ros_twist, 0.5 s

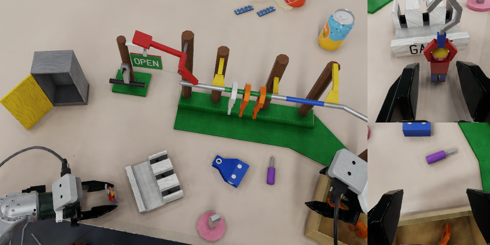R 290 -262 86, 22 61 -76, 94 -34 1, 66. L 202 120 26, 43 -83 -35, -89 -46 0, 38. Camera 75 -59 662, 45 10 -89, 22 -97 0

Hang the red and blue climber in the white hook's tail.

right_twist: {linear: {x: 0.000, y: 0.000, z: 0.000}, angular: {x: 0.00, y: 0.00, z: 0.00}}
right_gripper: {position: 0.067}
left_twist: {linear: {x: 0.000, y: 0.002, z: -0.002}, angular: {x: 0.00, y: 0.01, z: 0.00}}
left_gripper: {position: 0.035}
